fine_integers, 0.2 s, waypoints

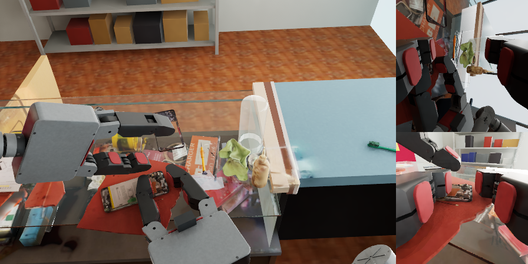R 507 101 15, 91 41 -9, 41 -91 -1, 56. L 545 104 95, 44 -74 -51, 5 -55 84, 106. Camera -3 -2 676, 71 0 -71, -3 -100 -3
50746,10132,1478,-20849,-4412,-18974,5574,54491,10376,9532,21156,3189,4580,10600

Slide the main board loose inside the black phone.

50725,10483,1489,-20809,-4388,-18961,4783,54681,10474,9666,21236,3069,4686,10600
